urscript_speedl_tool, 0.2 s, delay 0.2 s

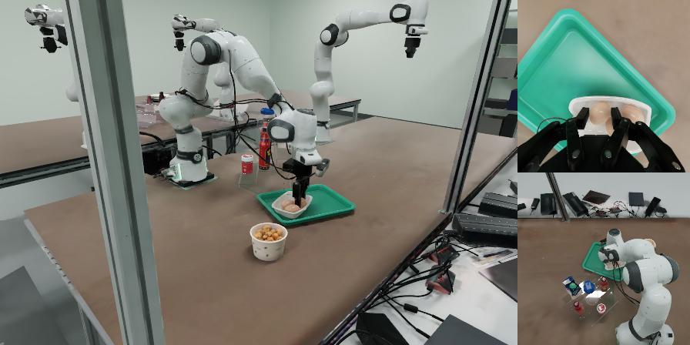R 166 585 1195, 0 100 0, -40 0 -92, 46. Camera 614, 0 36 93, 100 -1 0

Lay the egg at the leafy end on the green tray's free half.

speedl(in_tool([-0.007, -0.004, -0.049, 0.00, 0.00, 0.00]), a=5)
rq_move(229)
